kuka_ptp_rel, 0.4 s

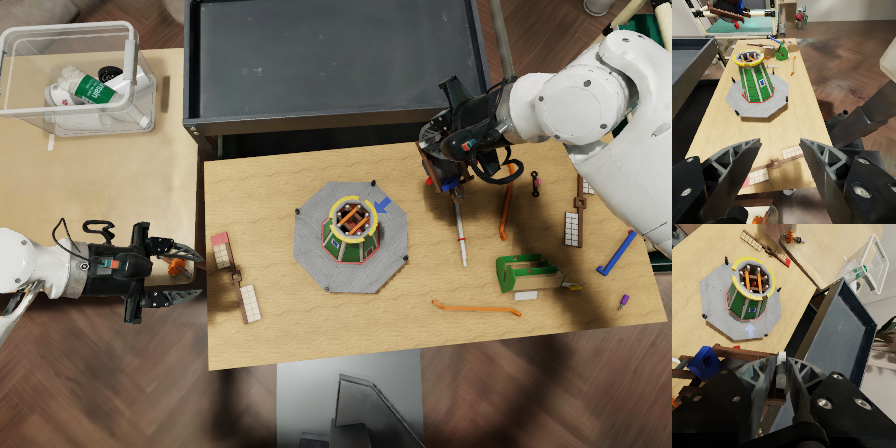R joints 24 -56 -36 -64 39 -20 57, 579 -139 293, 21 44 -88, 76 49 42, 10. L joints -31 -19 51 -88 -56 -9 -69, 388 252 224, -2 -70 -71, -100 2 0, 45. Camera 308 22 861, 24 -1 -97, -4 -100 0

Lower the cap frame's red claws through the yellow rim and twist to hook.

R: PTP_REL {A1 0.02, A2 5.47, A3 2.29, A4 -8.58, A5 9.60, A6 12.32, A7 -4.90}
R: GRIP(0.0)
L: GRIP(44.9)
